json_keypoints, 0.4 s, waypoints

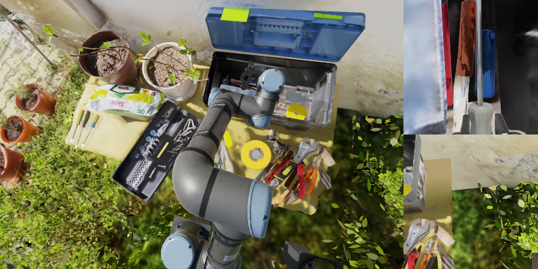R 379 -315 424, 49 1 -87, 1 -100 0, 88. L 705 103 47, 32 6 -95, 95 -4 32, 27. Camera 255 134 1118, 17 16 -97, 25 -96 -11
{"right": {"points": [320.5, -315.9, 528.8, 378.2, -261.2, 424.1, 379.3, -368.8, 423.8]}, "left": {"points": [666.5, 95.7, 160.1, 727.4, 101.7, 54.3, 682.8, 103.7, 39.2]}}

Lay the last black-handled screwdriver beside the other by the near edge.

{"left": {"points": [662.6, 95.1, 202.7, 708.6, 101.6, 91.6, 689.6, 102.4, 85.5]}}
